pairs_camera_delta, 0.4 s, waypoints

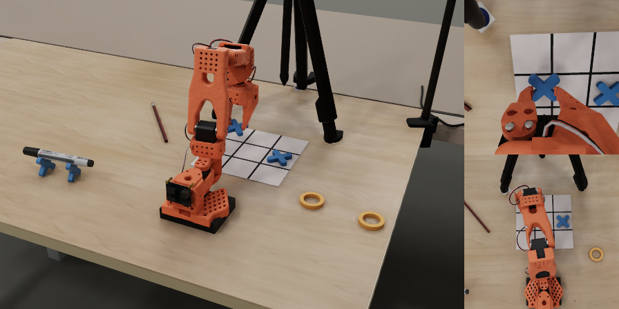R 6 -62 1110, 1 82 57, 90 25 -37, 25. Camera 565, 0 -86 -51

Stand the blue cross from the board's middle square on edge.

position x=+60 y=+7 z=-16 rotation rx=+20.1 ry=+14.9 rz=-2.2 grip=-12
